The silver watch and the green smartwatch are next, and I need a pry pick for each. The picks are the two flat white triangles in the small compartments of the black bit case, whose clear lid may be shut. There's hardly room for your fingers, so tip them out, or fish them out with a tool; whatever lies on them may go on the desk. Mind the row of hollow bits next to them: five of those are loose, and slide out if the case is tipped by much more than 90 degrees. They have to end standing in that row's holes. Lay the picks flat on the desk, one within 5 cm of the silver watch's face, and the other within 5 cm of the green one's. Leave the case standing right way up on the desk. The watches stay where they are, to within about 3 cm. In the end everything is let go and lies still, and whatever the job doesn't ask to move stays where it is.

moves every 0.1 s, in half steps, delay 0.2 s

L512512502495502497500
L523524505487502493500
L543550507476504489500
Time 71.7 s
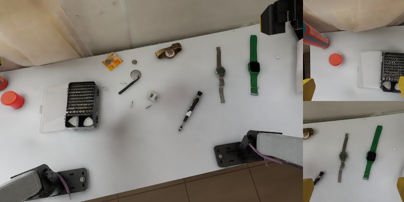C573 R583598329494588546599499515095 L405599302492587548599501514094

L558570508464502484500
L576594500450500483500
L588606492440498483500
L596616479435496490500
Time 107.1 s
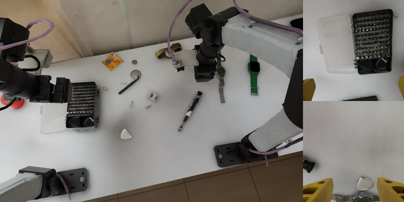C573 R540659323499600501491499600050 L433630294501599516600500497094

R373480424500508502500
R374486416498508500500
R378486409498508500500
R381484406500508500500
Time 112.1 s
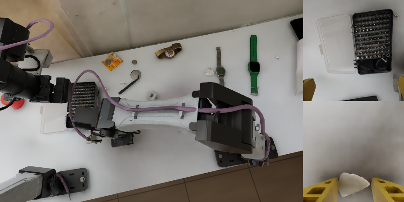C573 R481671275498600500483500598037 L433630294501599516600500497094

R526532493499496487495
R526532493499496487495
R526532493499496487500
R526532493499496487495
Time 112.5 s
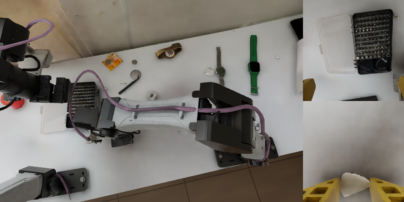C573 R481671274498600500482500598032 L433630294501599516600500497094

R526532493499498487500
R513510495499498494506
R503488496500498502500
R503470496
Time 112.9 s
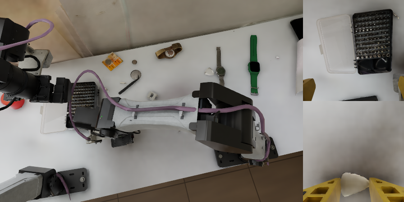C573 R481671274498600500482500598032 L433630294501599516600500497094

R503454496
R505440497
R500428498
R498436498
R498444498501498504500
R498452498501498506500
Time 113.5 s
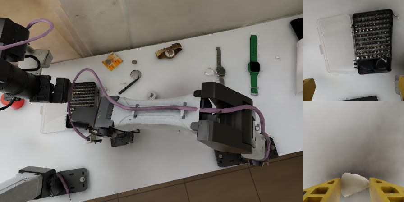C573 R482668274500600499482501598032 L433630294501599516600500497094

R496456497501498506500
R496458497502498509500
R496458499502498509500
R494462499502498509500
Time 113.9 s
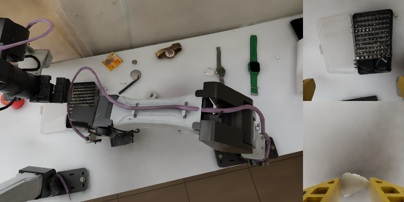C573 R482667274501600499482501598032 L433630294501599516600500497094

R494474499501498506500
R496490499
hold
R502504500
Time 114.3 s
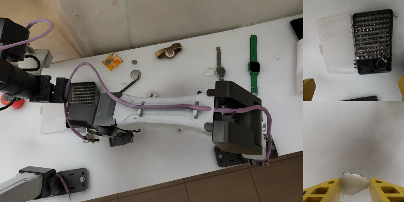C573 R481661274497600500481499598032 L433630294501599516600500497094

R502504500
R502504500
R500504500
R502504500
R500504500
R500504500
R500504500
R500504500
R500504500
R502504500
R500504500
R500504500
R502504500
hold
R516490512
R532478525
R558472553500504498500
R577462580500508500500
R596464606502510502500
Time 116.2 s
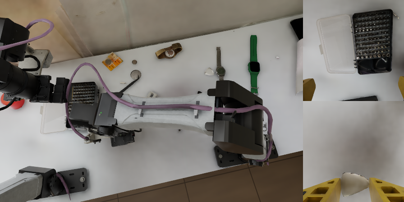C573 R485662276499600500480500598032 L433630294501599516600500497094

R605476614502510502500
R614488612502508502500
R610494609504506503500
R613494603503504505500
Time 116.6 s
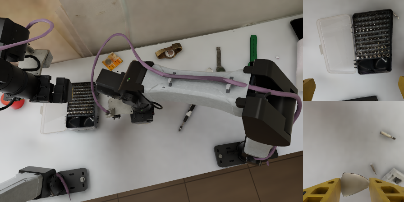C573 R502658294500600499491501600032 L433630294501599516600500497094

R614492601505502505500
R619492596505502505500
R624492591505502505500
R630494582505500503500
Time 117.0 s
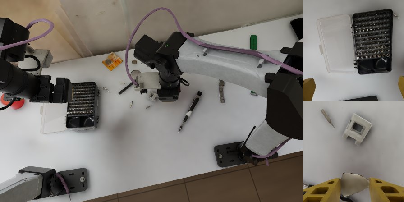C573 R522658311500600499499501600032 L433630294501599516600500497094

R633494577504500503500
R637494570504500501500
R638496564504500501500
R644498555504500501500
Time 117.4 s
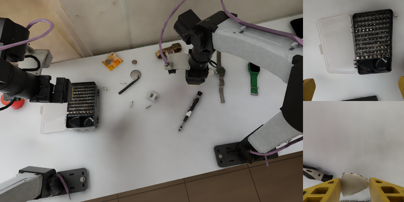C573 R545658325499600500507500600032 L433630294501599516600500497094

R645496549504498501500
R643496540504498501500
R638498535502498500500
R609516525502496500500
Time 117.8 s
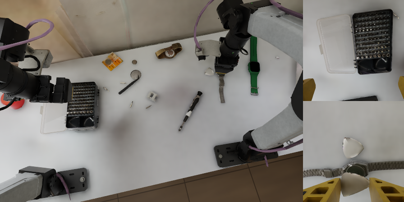C573 R570659334499600500514500599032 L433630294501599516600500497094

R583534522
R549556512500492500500
R530570504500492500500
R517560497
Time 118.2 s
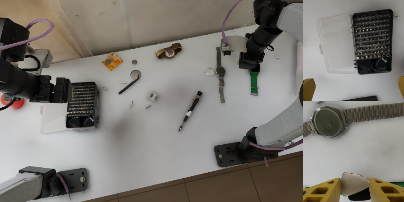C573 R587662338499600502516498599032 L433630294501599516600500497094

R515544499
R516528501500498500500
R517524497
R512520492496500501514
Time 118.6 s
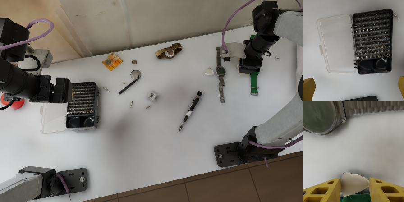C573 R588668337499600502513498599032 L433630294501599516600500497094

R508518489496500501509
R504514491
R504512491
R504512491
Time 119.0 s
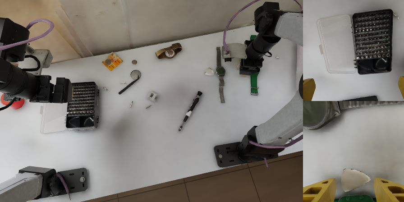C573 R589670337499600503513497599041 L433630294501599516600500497094

R504512491
R502512490
R501508494
hold
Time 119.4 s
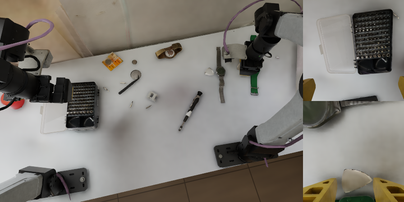C573 R590671337499600501513499599041 L433630294501599516600500497094

R500480500
R500462502
R498428502502502502500
R497394504504504503500
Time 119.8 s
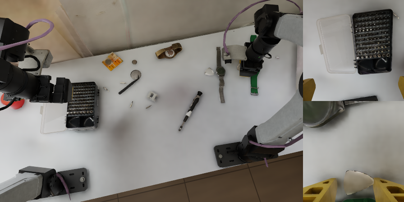C573 R590671336499600500513500599041 L433630294501599516600500497094

R487366495510518510500
R477352481512530519500
R465356462510542529500
R458362455507550536500
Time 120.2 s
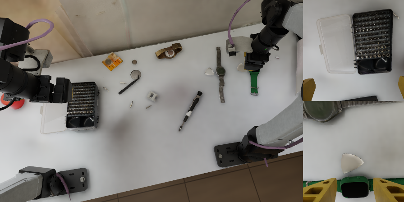C573 R589656337497600505517496598041 L433630294501599516600500497094

R458382456505548536500
R459396461505544534500
R466420468502534527500
R472434476504528521500
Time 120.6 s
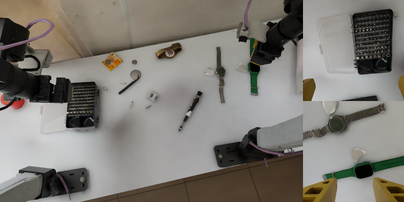C573 R585639333485598512538495592041 L433630294501599516600500497094

R480452488503518515500
R485464493504512511500
R488470498505508507500
R492472498505506505500
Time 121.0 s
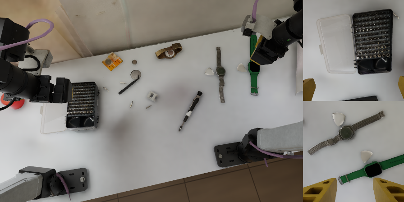C573 R583634330479597512546499589041 L433630294501599516600500497094

R492472500507506504500
R494472501507506504500
R493474503507504504500
R496482501505502503500
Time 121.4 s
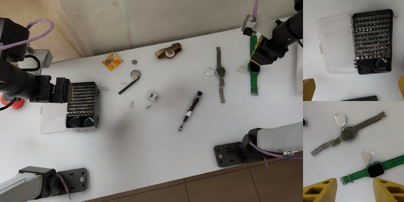C573 R583633330478597513548499588041 L433630294501599516600500497094

R498492500
R498500500
hold
hold
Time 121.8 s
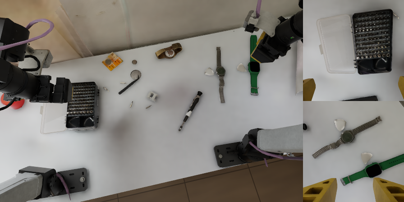C573 R582630330477596515549498587041 L433630294501599516600500497094

hold
hold
hold
hold
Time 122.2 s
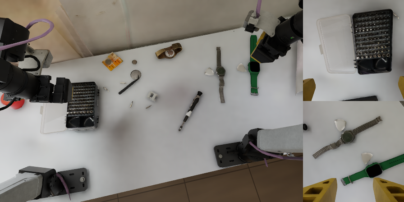C573 R582630330477596515549498587041 L433630294501599516600500497094

hold
hold
hold
hold
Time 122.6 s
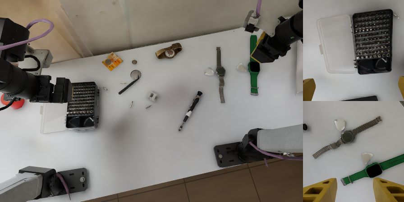C573 R582630330477596515549498587041 L433630294501599516600500497094

hold
hold
hold
hold
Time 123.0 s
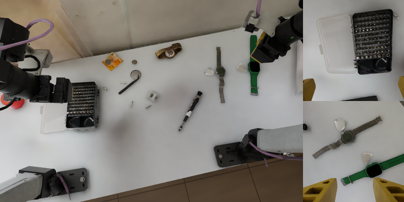C573 R582630330477596515549498587041 L433630294501599516600500497094

done
